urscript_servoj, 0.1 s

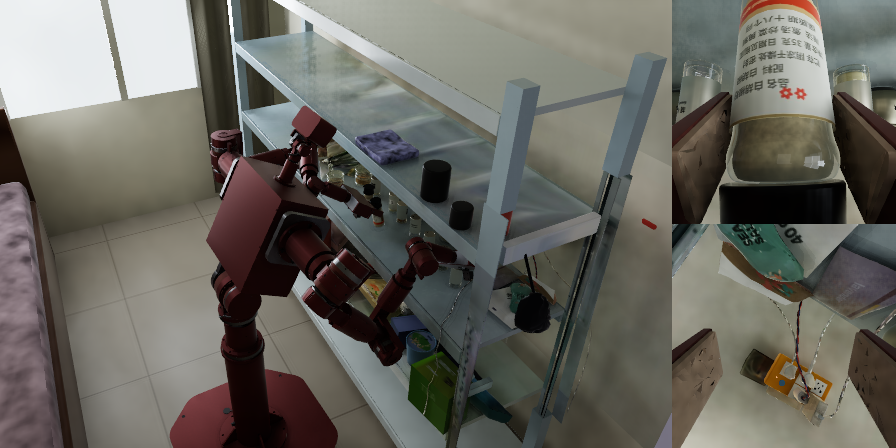R joints 158 -94 -80 -116 -9 94 139, 671 -364 125, 86 -15 -49, -13 86 -49, 58. L joints -26 83 15 -123 -29 100 68, 592 121 82, 81 -9 -57, 10 99 -1, 39. Base. Camera -418 -1362 1245, 41 72 -56, 87 -49 0
servoj([2.7619, -1.6416, -1.3983, -2.0289, -0.1513, 1.6358, 2.4346]) # right
rq_move(56) # right
servoj([-0.4520, 1.4564, 0.2553, -2.1396, -0.4980, 1.7488, 1.1805]) # left
rq_move(119) # left
set_base([0.000, 0.000, 0.0000])

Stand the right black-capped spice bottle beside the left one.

servoj([-0.4595, 1.4902, 0.1487, -1.9558, -0.6989, 1.7050, 1.2766]) # left
rq_move(161) # left
set_base([0.000, 0.000, 0.0020])
